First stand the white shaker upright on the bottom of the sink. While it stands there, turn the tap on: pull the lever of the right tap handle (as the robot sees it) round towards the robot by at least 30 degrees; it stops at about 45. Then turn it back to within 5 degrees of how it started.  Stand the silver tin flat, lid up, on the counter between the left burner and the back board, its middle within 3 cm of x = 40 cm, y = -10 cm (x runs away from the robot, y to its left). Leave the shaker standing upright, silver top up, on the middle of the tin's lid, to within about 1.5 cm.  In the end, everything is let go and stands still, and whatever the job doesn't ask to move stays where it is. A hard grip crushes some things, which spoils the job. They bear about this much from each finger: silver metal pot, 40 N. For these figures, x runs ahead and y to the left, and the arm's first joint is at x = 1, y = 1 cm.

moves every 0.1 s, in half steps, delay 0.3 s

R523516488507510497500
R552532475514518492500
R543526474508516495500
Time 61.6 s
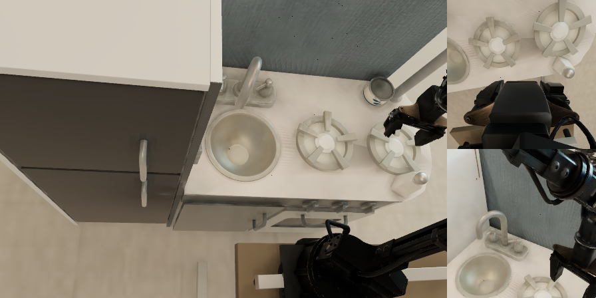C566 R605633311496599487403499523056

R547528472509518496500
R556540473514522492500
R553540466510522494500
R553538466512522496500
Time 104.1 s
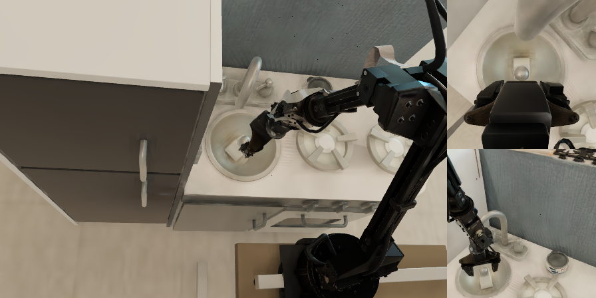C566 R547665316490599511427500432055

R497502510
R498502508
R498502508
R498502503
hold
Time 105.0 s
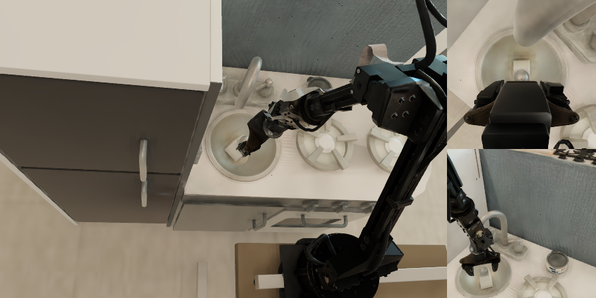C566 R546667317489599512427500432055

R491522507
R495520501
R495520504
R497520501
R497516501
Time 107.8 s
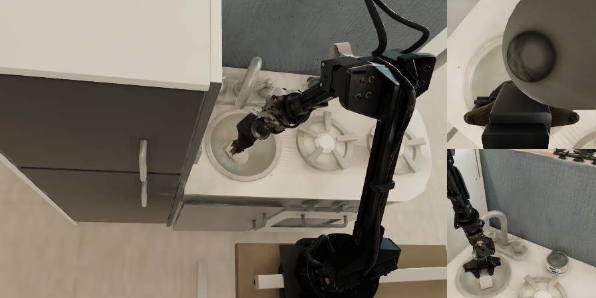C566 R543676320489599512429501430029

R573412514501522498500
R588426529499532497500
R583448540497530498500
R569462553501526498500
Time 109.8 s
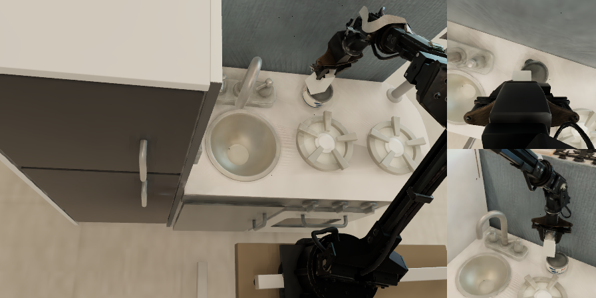C566 R580648350499600509404501473029

R518504506
R518506506498506499500
R520506505497506498500
R516504500
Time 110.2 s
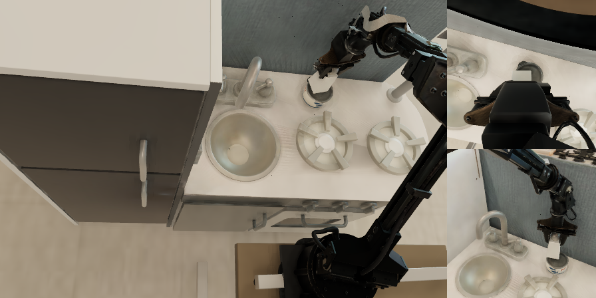C566 R583650352499600509403501476029

R510502499
R507500497
R507498497
R508498498
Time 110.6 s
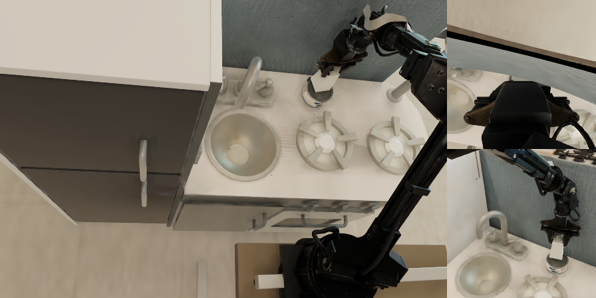C566 R584651354500600508402502478029

R507498497
R505498499
R504498500
hold
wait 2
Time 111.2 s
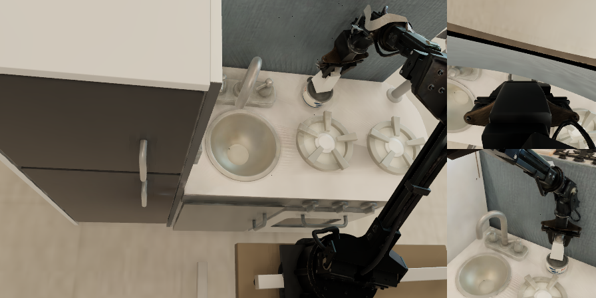C566 R585651353500600507402502479029

hold
R501506498501500503500
R502514497
R504516498
R502518497501500503500
R502518497502500504500
R502514497
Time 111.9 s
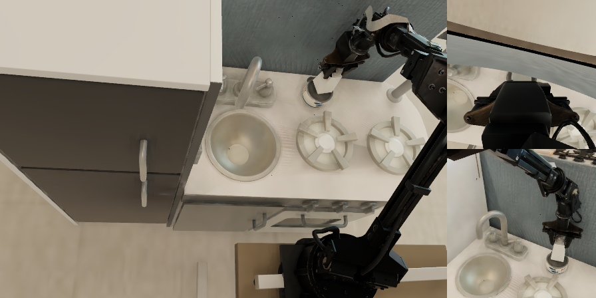C566 R586652353500600506402502480029

R500510496
R498506496
R496506495
R495506497
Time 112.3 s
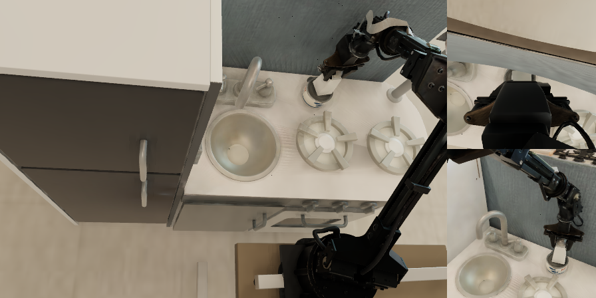C566 R587654353500600508402501480029

R497506498
R499504497
R498502496
R498500499
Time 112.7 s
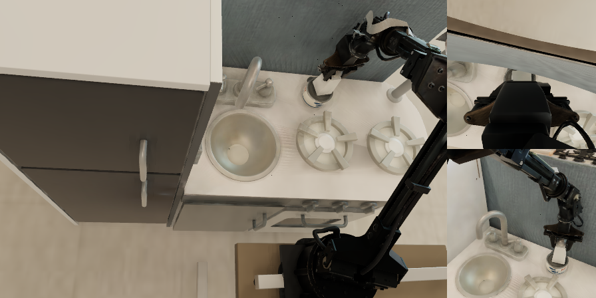C566 R587654353499600508402501480029

hold
hold
R500500500500500500520
R500500500502500501520
R500500500500500500512
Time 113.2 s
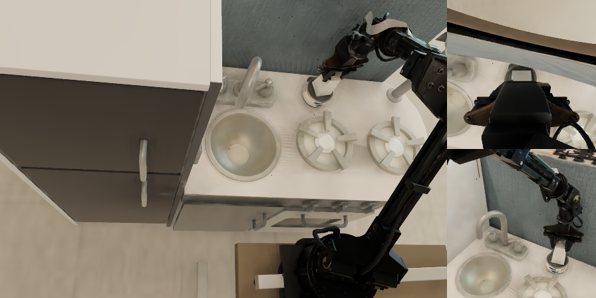C566 R587654353499600508402501480029

R500500500
hold
hold
R501476498
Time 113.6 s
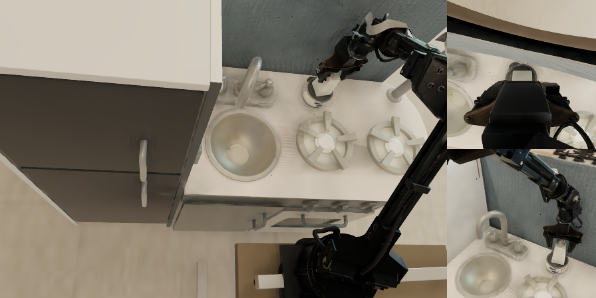C566 R587655353499600508402500480048

R502454497
R503434483
R504424470
R505424452
R505424440
R505454461
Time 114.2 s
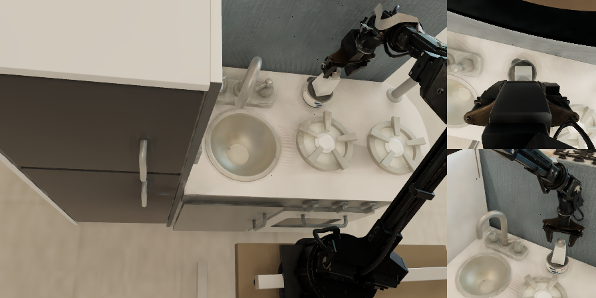C566 R586646351498600508402500480048

R504480489
R502496497
R500500496
R500500496
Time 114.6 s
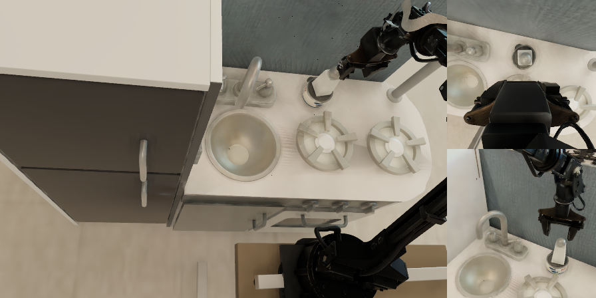C566 R587635343498600510402500481048

R500502496
hold
hold
hold
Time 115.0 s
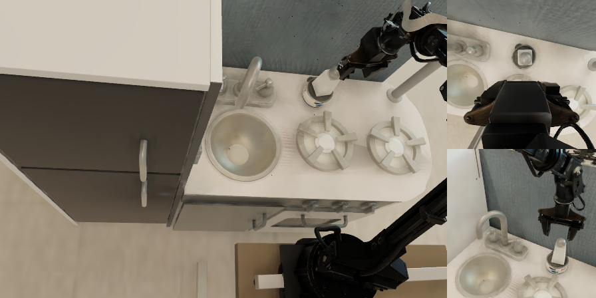C566 R587635343498600509402500481048

hold
hold
hold
hold
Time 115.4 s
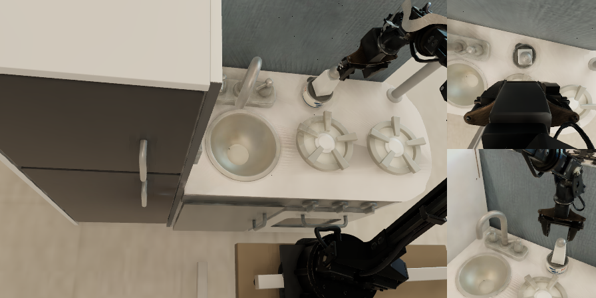C566 R587635343498600509402500481048

hold
hold
hold
hold
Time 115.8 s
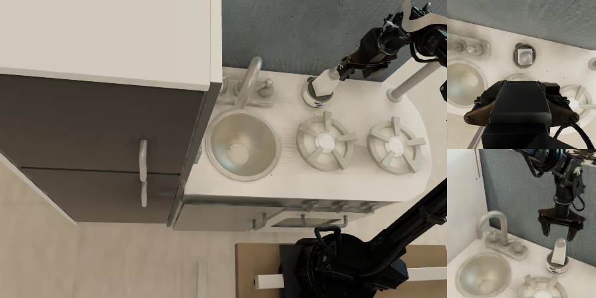C566 R587635342498600509402500481048

done
